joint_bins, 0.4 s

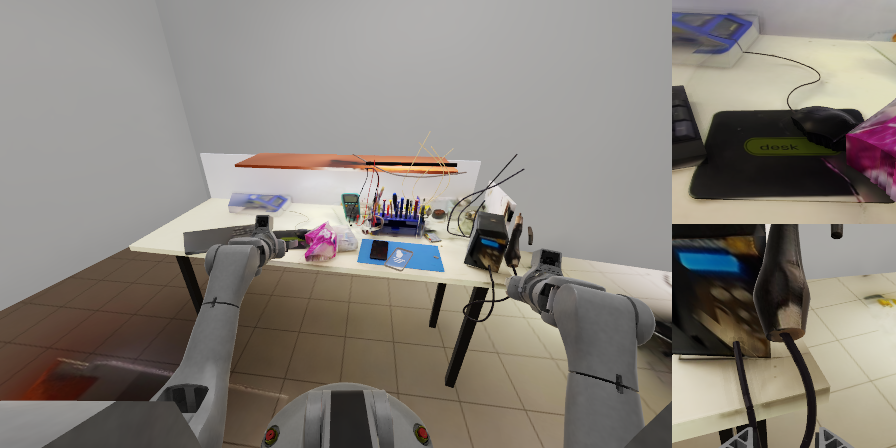R joints -86 3 25 -131 0 -69 -4, 309 -499 102, 75 -40 -53, -47 -88 0, 28. L joints 68 0 0 -103 1 55 1, 508 233 129, 89 2 -45, 1 -100 -1, 119. Base. Camera -243 26 587, 89 0 -46, -1 -100 -1

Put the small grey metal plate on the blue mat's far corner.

128 128 128 128 128 128 128 60 128 128 128 128 128 128 128 253 142 136 133
